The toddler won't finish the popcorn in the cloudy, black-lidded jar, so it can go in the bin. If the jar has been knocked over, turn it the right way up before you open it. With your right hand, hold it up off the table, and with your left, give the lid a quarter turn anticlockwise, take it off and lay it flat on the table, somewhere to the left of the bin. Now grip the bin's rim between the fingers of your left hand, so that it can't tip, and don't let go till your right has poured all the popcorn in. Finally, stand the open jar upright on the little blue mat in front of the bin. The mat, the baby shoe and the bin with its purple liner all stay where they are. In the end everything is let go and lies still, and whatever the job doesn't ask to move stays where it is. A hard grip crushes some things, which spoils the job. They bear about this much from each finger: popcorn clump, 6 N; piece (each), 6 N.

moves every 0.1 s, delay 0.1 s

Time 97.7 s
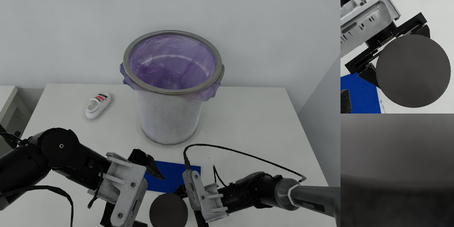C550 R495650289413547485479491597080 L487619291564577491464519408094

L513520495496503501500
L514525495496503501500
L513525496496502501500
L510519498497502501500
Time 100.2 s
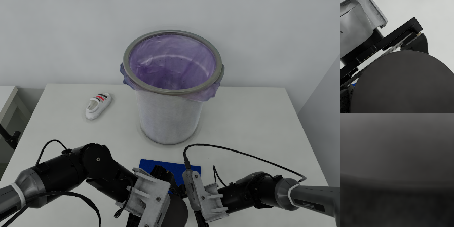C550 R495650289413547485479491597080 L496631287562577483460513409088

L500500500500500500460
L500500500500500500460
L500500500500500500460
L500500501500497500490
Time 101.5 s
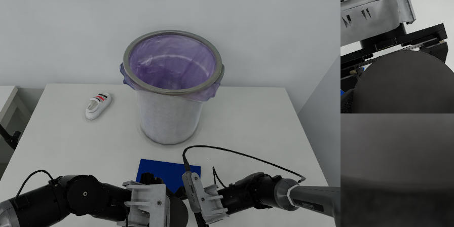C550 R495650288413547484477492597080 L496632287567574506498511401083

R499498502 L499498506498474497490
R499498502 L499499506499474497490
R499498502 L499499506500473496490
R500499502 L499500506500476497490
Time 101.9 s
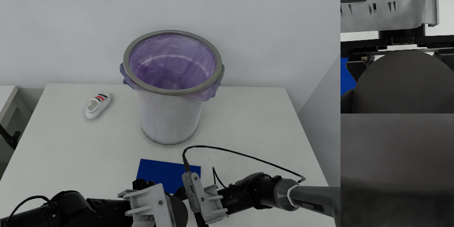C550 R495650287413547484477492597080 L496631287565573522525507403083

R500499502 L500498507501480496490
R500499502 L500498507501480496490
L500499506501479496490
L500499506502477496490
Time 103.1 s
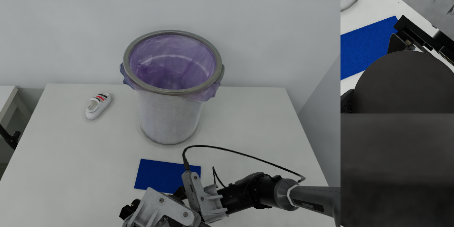C550 R495650288413548484478492597080 L494631288537572559587496450083

L501496507505490499490
L501496506506495501490
L501497506506498503490
L502495507506500503490
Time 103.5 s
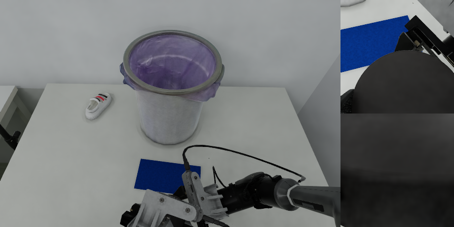C550 R495650288413548484478492597080 L494632288531572562592494461083

L502493507506501503490
L502491507507504502490
L502489507507506502490
L502487507507509502490
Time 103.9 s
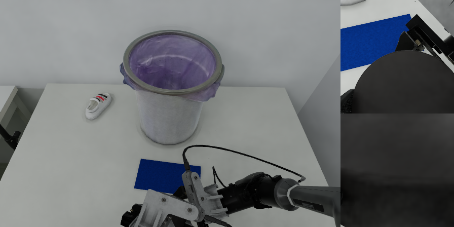C550 R495650288413547484478491597080 L494631288529573562592496461083

L502484507507510501490
L501482507507511501490
R501502502 L501480507508512500490
R501503502 L499479506508512500490
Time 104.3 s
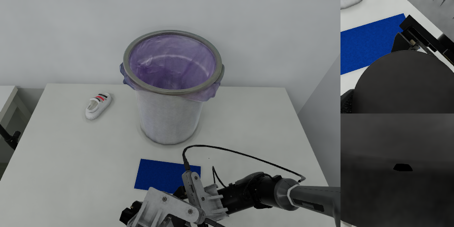C550 R494649287413546483477491597080 L494629288533574559589497454083

R501503502 L496478505508512500490
R501503501 L497482506508509501490
R501503501 L498488507508506501490
R501503501 L500491508508504501490
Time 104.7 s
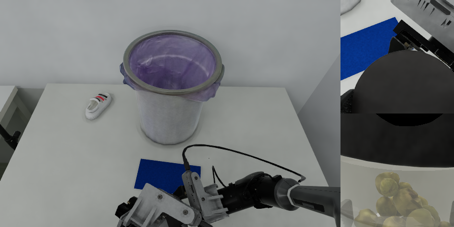C550 R495650288413546484477490597080 L493626287538574556584497446083

L501491509508503500490
R499499495 L502490510509503500490
R499499494 L502490510509503500490
R499499494 L503491510509503500490
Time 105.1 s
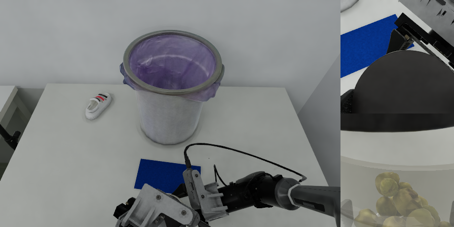C550 R495650290413548487480491598080 L493626287538574555584497446083

R499499494 L503491509508503500490
R499500496 L503491507506503499490
R500501497 L503493504504502499490
R500501498 L502496502
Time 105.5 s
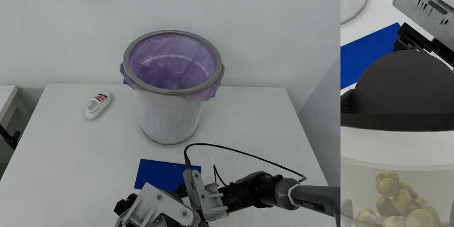C550 R495650289413547486480491598080 L493624288539571559583501444083

L501498501
hold
hold
hold
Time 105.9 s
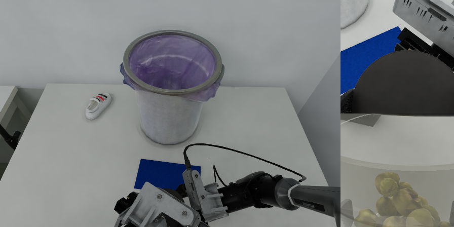C550 R495650289413547486479491597080 L493624289539570560583501444083

L494495504500498500490
L487490507500496500490
L478491517500492501490
L471495526499488501490
L468501531499485502490
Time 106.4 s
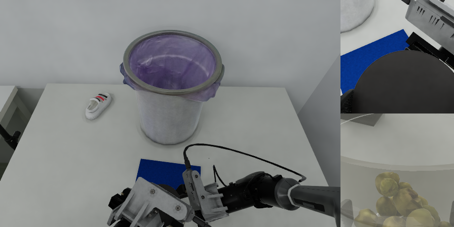C550 R495650289413547485479491597080 L490621292538569561585501447083

L467506532499485502490
L467510531498485503490
L468511531498485502490
L469512530498486502490
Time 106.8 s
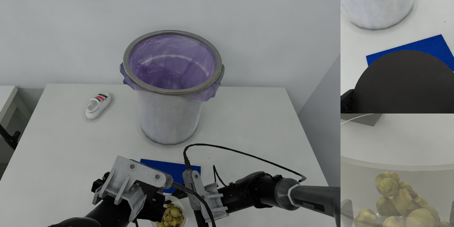C550 R495650289413547485479491597080 L479622303525570567592503462083

L470513529499486501490
L470514528499487501490
L470514527499487501490
L470515527499486500490
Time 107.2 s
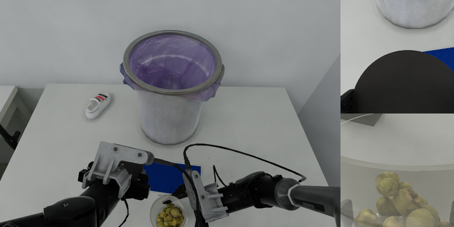C550 R495650289413547485479491597080 L468626312513571569597504477083

L470517527498486501490
L470519527498487501490
L470519527497487500490
L470519526497487500490
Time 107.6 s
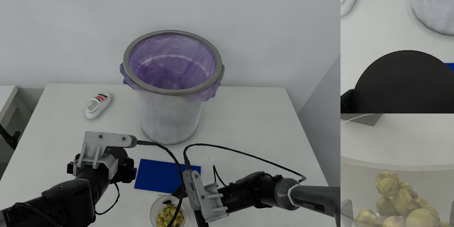C550 R495650289413547485479491597080 L457630321502571570600505492083

L470520526497487499490
L470520526497488499490
L470520526497488498490
L471520526497488498490
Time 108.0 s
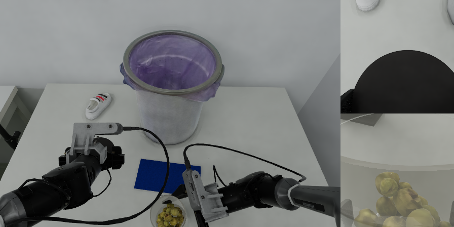C550 R495650289413547485479491597080 L447635329492573568600506506083

L471519527497488497490
L472517529498489496490
L473514531499489495490
L474513532499489495490
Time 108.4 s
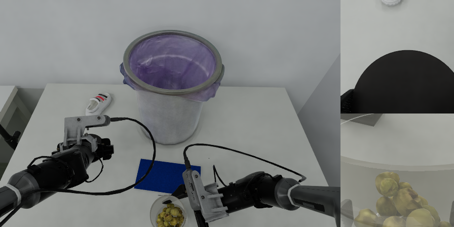C550 R495650289413547485479491597080 L437642337484576564598506516083

L474512532500489495490
L473511532500489495490
L472511532501489495490
L472510532501489495490
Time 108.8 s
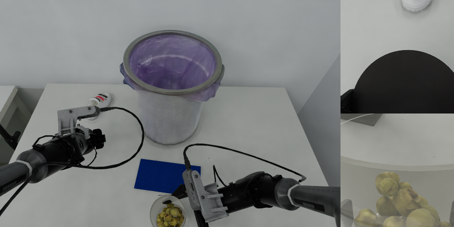C550 R495650289413547485479491597080 L428648347480577560597505526083

L471509532502489495490
L470508531502489495490
L469507530503489495490
L469507527503489495490
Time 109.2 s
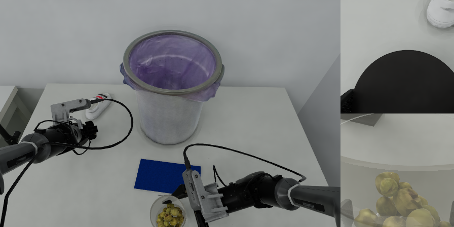C550 R495650289413547485479491597080 L419654356476579557594504534083

L471506523504489496490
L478502518504491496490
L486502512504493496490
L492502509504494496490
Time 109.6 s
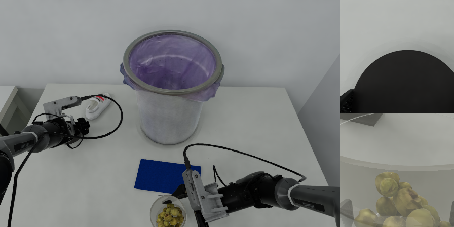C550 R495650289413547485479491597080 L410660362473579555591503541083

L495499506504494497490
L496498505504495497490
L496497505504495497490
L496496504504495497490
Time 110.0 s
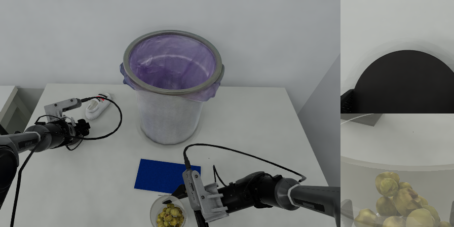C550 R495650289413547485479491597080 L410664363473579555591502541083

L495497503504495498490
L495497502503495498490
L494496501503494498490
L494497500503494498490
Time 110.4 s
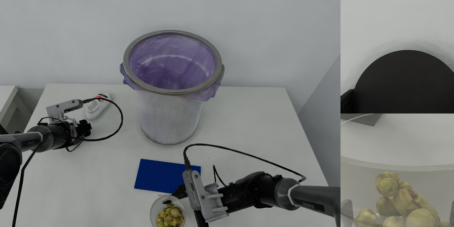C550 R495650289413547485479491597080 L410666364474579556592502540083

L493497499503494498490
L493497499503494498490
L493497499502494499490
L493494499502494499490
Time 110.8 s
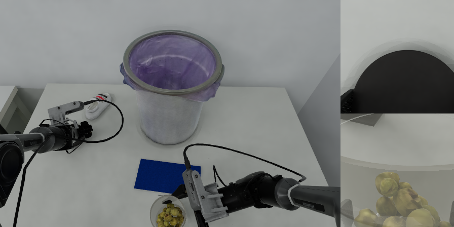C550 R495650289413547485479491597080 L411668364475579556592501540083

L492493499502493499490
L491493499502493499490
L491493499502493499490
L491493499502493499490
L491493499502493499490
L492493499502494499490
L494493500502495500490
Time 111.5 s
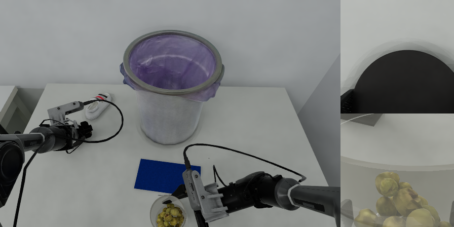C550 R495650289413547485479491597080 L411668364475579556591500541083

L495494500502497500490
L496494501
L499495501
L501496501
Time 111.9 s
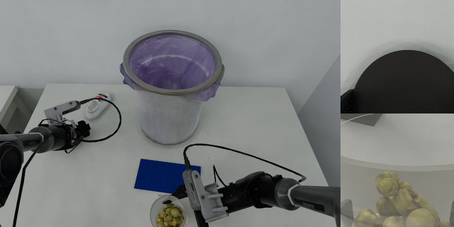C550 R495650289413547485479491597080 L409667364473579555589499546083

L501498501
hold
hold
hold
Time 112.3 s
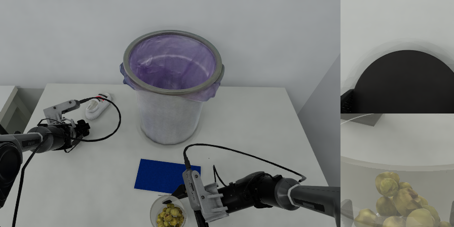C550 R495650289413547485479491597080 L409666364473578556589499545083

L501501500500500500514
L501501500500500500512
L500501500500500500510
hold
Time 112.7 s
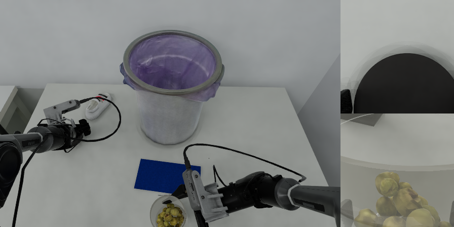C550 R495650289413547485479491597080 L409666364473578556589499545093

hold
hold
R501493506502502501490 L502492498
R501486512504504501490 L502484496
R502471522507507503490 L507470497
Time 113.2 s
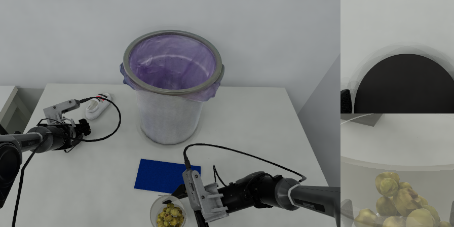C550 R495649289413547486479491597080 L409665364473578556589499545093

R504458532510510505490 L512461498501501500500
R507446539512513506490 L525452505502503500500
R510440540512514507490 L535445513504505500500
R512437537511514508490 L541439518505507499500
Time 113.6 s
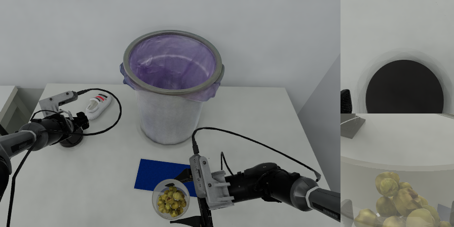C550 R496636297410543498488479597080 L412653363471577556589500546093

R513435535511514508490 L542437518505507498500
R514433533510513509490 L540435517506508497500
R515431533510512510490 L538433516506509496500
R515431535509512510490 L536431516507510496500
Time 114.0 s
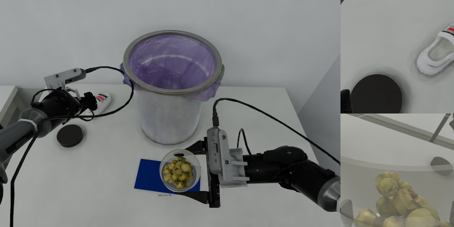C550 R500617306407535513501466594080 L422634367473576559590498544093

R515431537509513510490 L534429516508511496500
R514434542508513509490 L534427516509513496500
R514437546507514509490 L534426516510514497500
R512449544506513508490 L533433516510515498483
